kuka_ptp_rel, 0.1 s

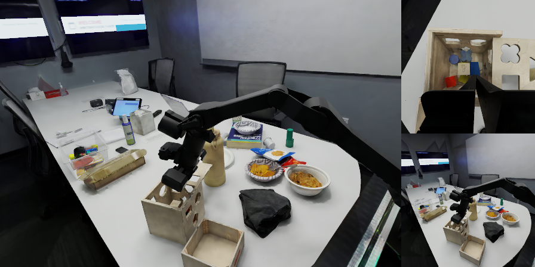R joints 26 142 124 -48 0 -2, 516 251 165, 36 18 -92, 46 -89 0, 0. Camera 34 534 575, 71 -56 -42, -65 -75 -10

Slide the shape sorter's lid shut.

PTP_REL {A1 -0.61, A2 0.33, A3 0.14, A4 0.56, A5 -0.26, A6 -0.56}
